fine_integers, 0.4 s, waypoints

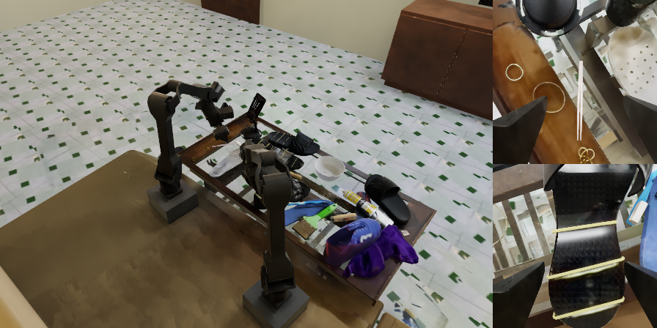R 226 -2 33, 28 -9 -95, -24 -97 2, 78. L 332 358 61, 33 -18 -93, -45 -90 2, 75. Camera -380 -559 955, 50 54 -68, 74 -68 0
22645,-214,3309,30331,-3681,4567,7837,33159,35774,6068,29048,-6767,5643,7518

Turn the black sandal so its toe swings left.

22611,-226,3302,30341,-3657,4557,5504,33163,35955,4049,29091,-7070,5030,4835
